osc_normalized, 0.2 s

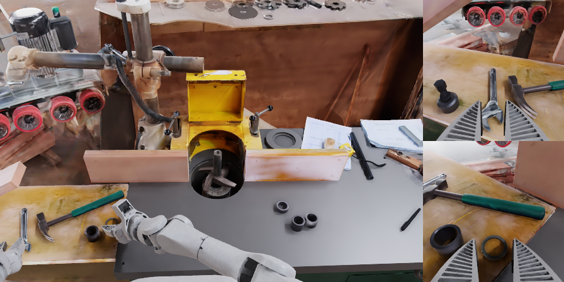R 592 279 21, 55 57 -61, 72 -69 0, 57. L 475 548 95, 78 24 -57, 30 -95 1, 36. Camera -116 -17 1030, 74 -4 -67, -5 -100 1

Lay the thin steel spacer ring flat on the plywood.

[-0.016, -0.013, 0.045, 0.000, 0.000, 0.000, 0.04, 0.000, 0.000, 0.000, 0.000, 0.000, 0.000, 0.37]
